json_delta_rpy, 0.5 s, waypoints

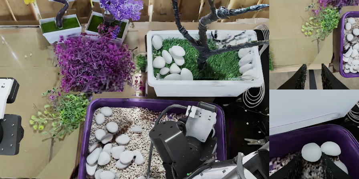R 335 -141 18, 80 -31 -52, -35 -94 1, 34. L 251 234 169, 36 -12 -93, -8 -99 10, 26. Camera 36 6 762, 46 0 -89, 0 -100 0

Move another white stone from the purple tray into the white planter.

{"right": {"position": {"x": 5.1, "y": 2.9, "z": -4.0}, "rotation": {"roll": -0.7, "pitch": 0.0, "yaw": -0.1}, "grip": 0.35}, "left": {"position": {"x": 0.0, "y": -0.1, "z": 0.0}, "rotation": {"roll": -0.1, "pitch": 0.0, "yaw": 0.0}, "grip": 0.28}}
